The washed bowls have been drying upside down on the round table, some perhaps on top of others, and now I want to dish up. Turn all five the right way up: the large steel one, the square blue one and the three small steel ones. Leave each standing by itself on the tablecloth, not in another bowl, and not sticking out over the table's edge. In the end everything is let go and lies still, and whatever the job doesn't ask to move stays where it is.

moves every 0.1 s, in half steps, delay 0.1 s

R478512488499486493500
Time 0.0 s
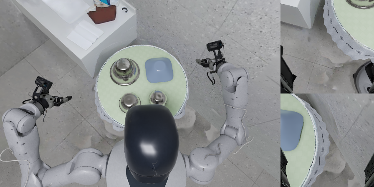C571 R589728381478560577596501526121e619744275 L394727329533561572591501457121e377737223

R454524474498472486500
R443532468495470483500e524482478
R442534466495470483500e527474476
R468522477498480486500
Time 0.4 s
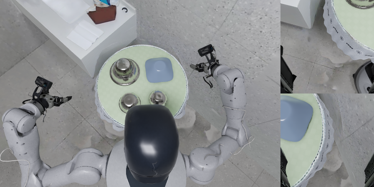C571 R579733376470563571590493544121e620743273 L394727329533561572591501457121e377737223

R466520477499482490500
R450524472499478487500e515480489
R453526475498480489500e516474488
R460524474498480486500
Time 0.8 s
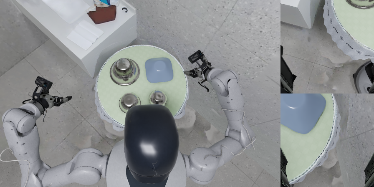C571 R570738371465567566581487557121e623740271 L394727329533561572591501457121e377737223

R450526469499476487500
R449526471498478489500
R446528471496478490500e504484504
R442528469498476489500e505480506
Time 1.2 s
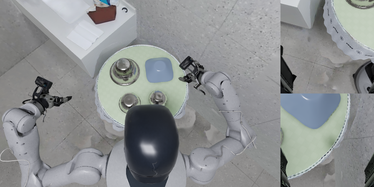C571 R561743366461571559570481569121e623739271 L394727329533561572591501457121e377737223

R452526471499480487500
R449526471499480487500
R441530468498476486500
R442528469498476489500e495488518
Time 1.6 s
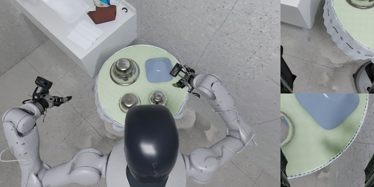C571 R552748360460575553559477577121e623737272 L394727329533561572591501457121e377737223

R442526469499476490500e495482518
R445526469499476487500
R446524471498478489500
R443526471498478489500
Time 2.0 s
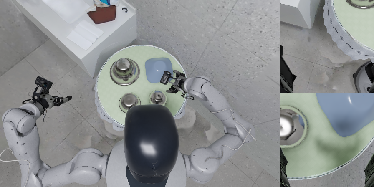C571 R540754354458579545543474586121e621736276 L394727329533561572591501457121e377737223

R441528468499476487500e483484532
R446526471498478489500e487476528
R449524471499476487500
R443524471498472486500
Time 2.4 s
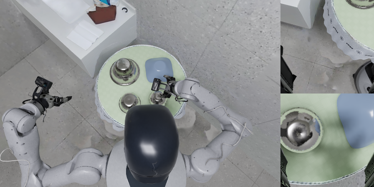C571 R528761347458584536525473593121e617734283 L394727329533561572591501457121e377737223

R452522474498478489500
R454520477499480490500e479474530
R457520477499478490500e482464530
R463516480499480490500
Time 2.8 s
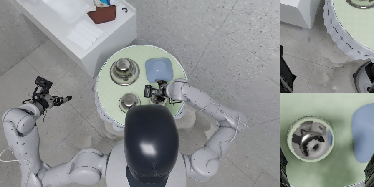C571 R519766341460587528507473596121e612733289 L394727329533561572591501457121e377737223

R475510488499488493500
R479510489499488493500
R479510489499488493500e489466518
R481508491500490494500e492458515
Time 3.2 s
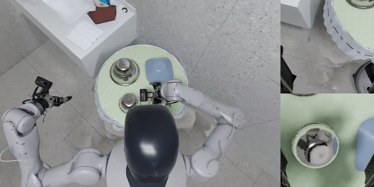C571 R513768338462590523496474596121e609730293 L394727329533561572591501457121e377737223

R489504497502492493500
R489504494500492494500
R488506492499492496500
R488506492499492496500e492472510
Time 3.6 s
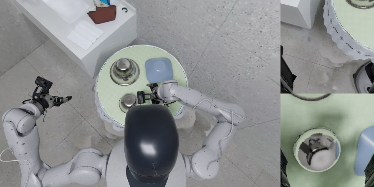C571 R511770337464591521489474596121e607725295 L394727329533561572591501457121e377737223

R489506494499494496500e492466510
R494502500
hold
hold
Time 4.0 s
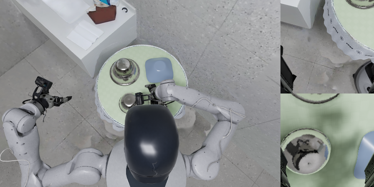C571 R509771336466592519486475596121e605721297 L394727329533561572591501457121e377737223

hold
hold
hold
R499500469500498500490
